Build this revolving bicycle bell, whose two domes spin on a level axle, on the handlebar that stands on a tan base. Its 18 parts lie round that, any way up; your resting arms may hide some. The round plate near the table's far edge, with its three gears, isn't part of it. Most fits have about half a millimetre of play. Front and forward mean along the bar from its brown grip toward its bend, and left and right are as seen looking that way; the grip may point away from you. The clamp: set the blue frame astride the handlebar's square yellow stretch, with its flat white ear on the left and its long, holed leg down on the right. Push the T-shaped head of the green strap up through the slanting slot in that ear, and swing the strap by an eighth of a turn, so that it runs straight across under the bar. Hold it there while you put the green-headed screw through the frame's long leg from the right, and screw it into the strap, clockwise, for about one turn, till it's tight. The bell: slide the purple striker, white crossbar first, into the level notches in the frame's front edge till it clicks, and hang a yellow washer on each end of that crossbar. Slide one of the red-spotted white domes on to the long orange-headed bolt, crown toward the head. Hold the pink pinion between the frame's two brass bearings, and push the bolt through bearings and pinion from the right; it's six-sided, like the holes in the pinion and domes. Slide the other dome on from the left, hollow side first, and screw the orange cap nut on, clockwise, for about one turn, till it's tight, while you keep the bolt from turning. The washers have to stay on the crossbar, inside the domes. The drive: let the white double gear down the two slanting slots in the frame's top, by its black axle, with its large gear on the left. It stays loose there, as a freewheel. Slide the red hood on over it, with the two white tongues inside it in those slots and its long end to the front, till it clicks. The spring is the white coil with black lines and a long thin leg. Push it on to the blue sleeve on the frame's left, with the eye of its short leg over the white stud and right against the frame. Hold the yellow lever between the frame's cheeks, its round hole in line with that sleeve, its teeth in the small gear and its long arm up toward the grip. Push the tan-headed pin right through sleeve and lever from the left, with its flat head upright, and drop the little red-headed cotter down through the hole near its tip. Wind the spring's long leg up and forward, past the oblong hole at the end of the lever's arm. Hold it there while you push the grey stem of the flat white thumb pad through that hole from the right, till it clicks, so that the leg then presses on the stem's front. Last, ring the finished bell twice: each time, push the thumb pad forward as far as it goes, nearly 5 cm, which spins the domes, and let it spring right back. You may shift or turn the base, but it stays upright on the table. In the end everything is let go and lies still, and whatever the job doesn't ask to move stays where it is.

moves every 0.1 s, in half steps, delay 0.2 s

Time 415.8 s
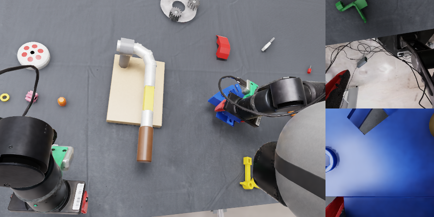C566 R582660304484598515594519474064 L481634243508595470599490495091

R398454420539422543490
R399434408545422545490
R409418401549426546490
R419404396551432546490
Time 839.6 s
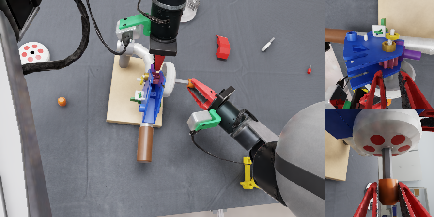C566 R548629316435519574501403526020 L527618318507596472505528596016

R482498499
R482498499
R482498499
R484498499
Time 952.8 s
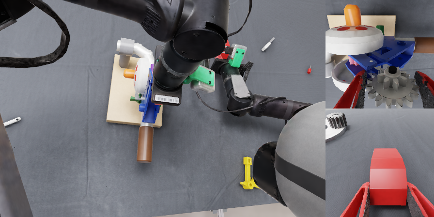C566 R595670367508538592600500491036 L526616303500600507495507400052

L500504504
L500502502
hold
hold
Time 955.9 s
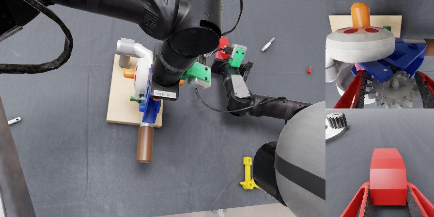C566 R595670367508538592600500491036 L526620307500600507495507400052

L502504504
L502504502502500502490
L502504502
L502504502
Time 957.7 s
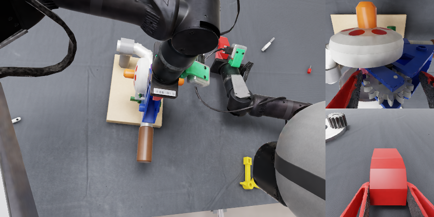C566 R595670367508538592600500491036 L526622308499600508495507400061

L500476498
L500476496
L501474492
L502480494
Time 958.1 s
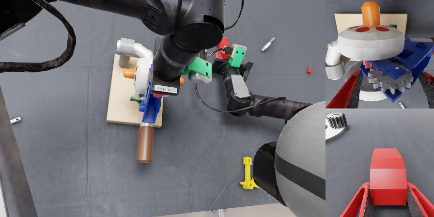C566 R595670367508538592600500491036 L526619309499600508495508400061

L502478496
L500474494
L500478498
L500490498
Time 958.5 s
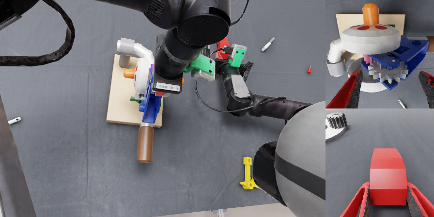C566 R595670367508538592600500491036 L526614308499600508495508400061

L502498496
L502500496
L500500494
L500500494
hold
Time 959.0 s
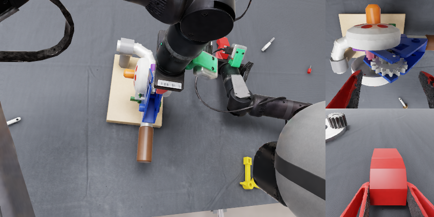C566 R595670367508538592600500491036 L526613308499600508495508400061

hold
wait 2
R502488498
R504476498
R506468500
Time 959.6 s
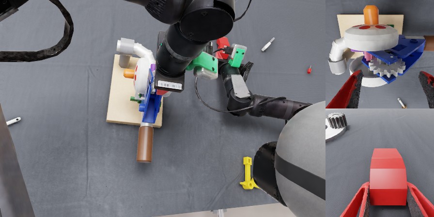C566 R595670367508538592600500491036 L526613308499600508495508400061

R512474505
R512472505
R510470501
R508468503
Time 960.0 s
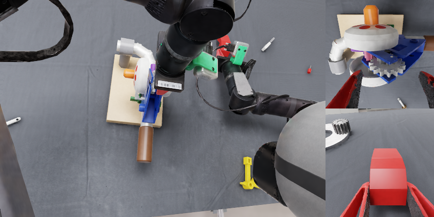C566 R594665367508539592600501491036 L526613308499600508495508400061

R510480503
R510492503
R508498501
R508498501
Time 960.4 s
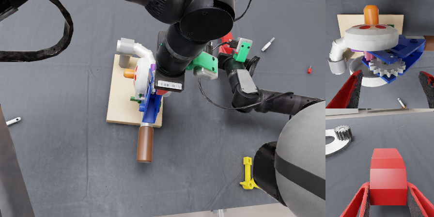C566 R594662367507538592600501491036 L526613308499600508495508400061

R508498501
R508498501
R506498500
hold
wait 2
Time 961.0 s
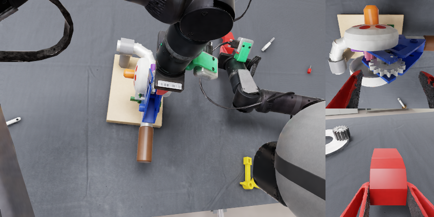C566 R595661367508538592600501491036 L526613308500600508495508400061

hold
R492498493502496496490
R468490478505488490490
R437478455509476485490
R409468429511466481490
R393456408518460479490
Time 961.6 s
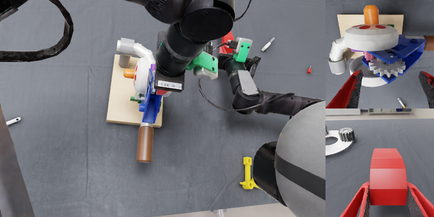C566 R590658364503534594600493499036 L526613308500600508495508400061

R388440391522458480490
R393426380526460480490
R407414377529466484490
R427410380527472490490
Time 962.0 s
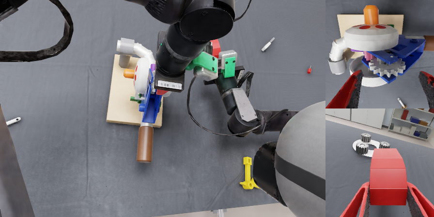C566 R570644345482519596593471523036 L526613308500600508495508400061

R448412392525478494490
R467420409522486496490
R481438432516492497490
R487462455508494501490
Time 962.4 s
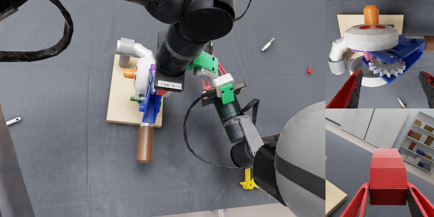C566 R560626325468502595585457530036 L526613308500600508495508400061

R492484479
R495498492
R496500496
R496500498
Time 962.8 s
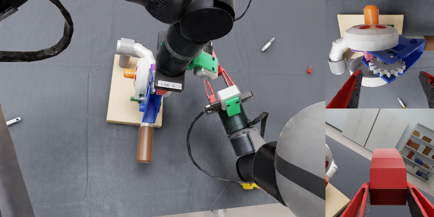C566 R559621320466499594584456530036 L526613308500600508495508400061

R494498498
R494498498
R496498498
hold
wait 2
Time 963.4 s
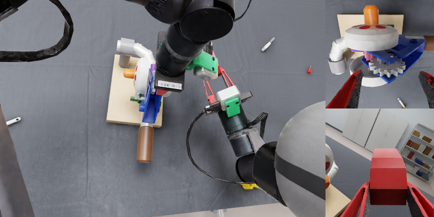C566 R559621319466499594585456530036 L526613308500600508495508400061

L508498503500484494492
L516498503501470488492
L518496505501466486495
L516496505503466486500
L516496507503466486500
L516496507503468486500
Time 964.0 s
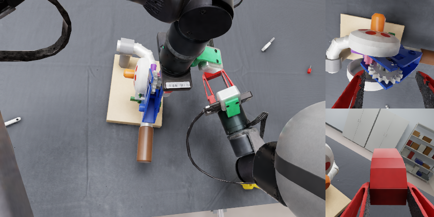C566 R559621319466499594585456530036 L530612308507599508519507402054

L515496509503466486500
L516496507503466486500
L518496507503468484500
L518496507503468484500
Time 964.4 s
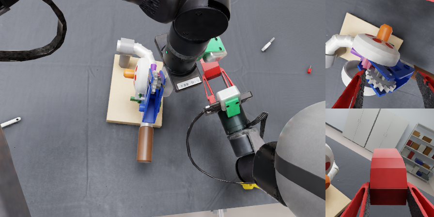C566 R559621319466499594585456530035 L533612309514598511544504410054

L516498507503466486500
L516498505503466486500
L518498505503468486500
L518498505501468486500
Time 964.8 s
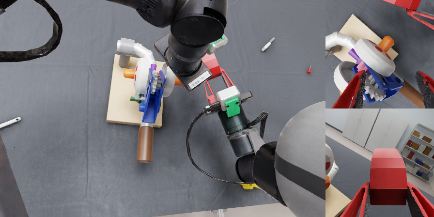C566 R559621319466499594585456530036 L537611310521596517566499425054

L520498505501468486500
L522498504503468486500
L522498504503468486500
L520498503503470486500
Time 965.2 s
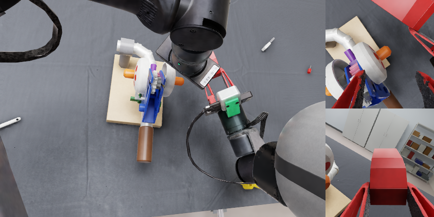C566 R559621319466499594585456530036 L540610311526594523582491444054

L520500503503470486500
L520500501503468486500
L522500502501468486500
L522500502501470486500
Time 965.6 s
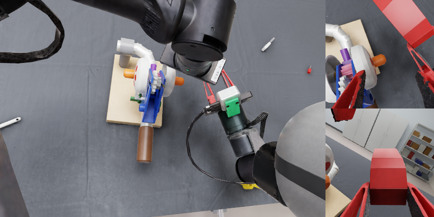C566 R559621319466499594585456530035 L543609312529591531593482466054

L520500503503468486500
L520500501503468488500
L522500502503470488500
L522500502503470486500
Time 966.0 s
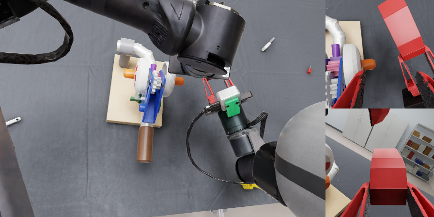C566 R559621319466499594585456530036 L546608313529587539596472491054

L520502501501470486500
L520502501501474488500
L516502499503482492500
L514504501502484494500
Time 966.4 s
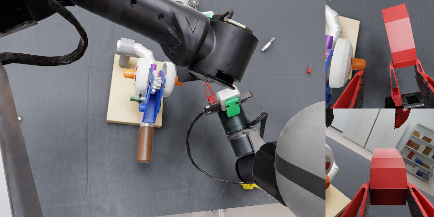C566 R559621319466499594585456530036 L549607314528585546592463512054

L514504503503480492500
L514504505503480492500
L512504503500488494500
L510506503500494496500
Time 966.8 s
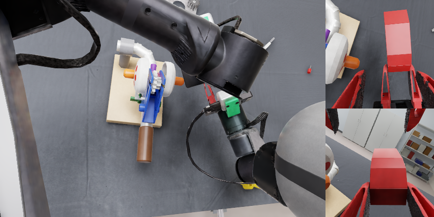C566 R559621319466499594585456530035 L551607315525583550588458525054

L508506507
L506508506
L506506506502496498500
L506506506
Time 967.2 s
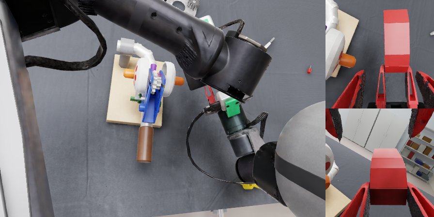C566 R559621319466499594585456530035 L552608315525582550586457527054

L506506504
L506506504
L506506504500498500500
L506506504500496498500
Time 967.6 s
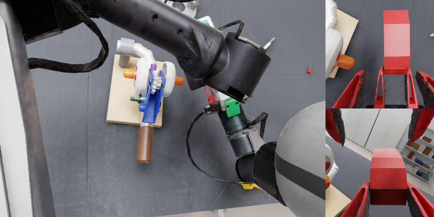C566 R559621319466499594585456530035 L553609316525582551586456528054

L504506504
L504506504
L504506504
L506506504502496500500
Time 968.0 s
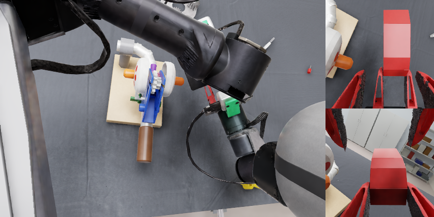C566 R559621319466499594585456530035 L553610316525582551585456529054

L506506504
L508506505
L504504504
L504504504
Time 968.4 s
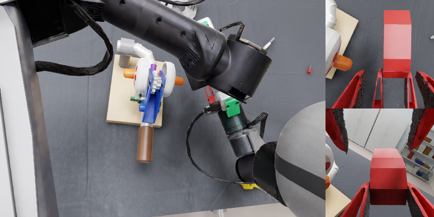C566 R559621319466499594585456530035 L554611317524582552585456530054

L504502502
hold
hold
hold
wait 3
